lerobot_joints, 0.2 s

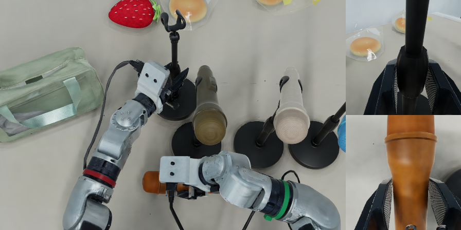R joints -71 -31 52 -17 25 75 51, 257 30 58, 1 49 -87, 100 1 1, 38. L joints -59 25 -25 36 -41 12 -14, 486 43 131, 80 -59 -13, -59 -81 4, 24. Camera 59 35 903, 38 2 -92, 5 -100 0
{"right_j1.pos": -71.1, "right_j2.pos": -31.1, "right_j3.pos": 51.6, "right_j4.pos": -16.8, "right_j5.pos": 25.3, "right_j6.pos": 75.1, "right_j7.pos": 51.0, "right_grip.pos": 46, "left_j1.pos": -58.8, "left_j2.pos": 25.3, "left_j3.pos": -25.5, "left_j4.pos": 36.0, "left_j5.pos": -41.3, "left_j6.pos": 12.0, "left_j7.pos": -14.2, "left_grip.pos": 30}

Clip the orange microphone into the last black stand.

{"right_j1.pos": -69.4, "right_j2.pos": -33.3, "right_j3.pos": 43.0, "right_j4.pos": -27.3, "right_j5.pos": 26.6, "right_j6.pos": 69.0, "right_j7.pos": 50.7, "right_grip.pos": 0, "left_j1.pos": -52.3, "left_j2.pos": 38.6, "left_j3.pos": -23.4, "left_j4.pos": 24.5, "left_j5.pos": -47.2, "left_j6.pos": 13.7, "left_j7.pos": -33.4, "left_grip.pos": 0}
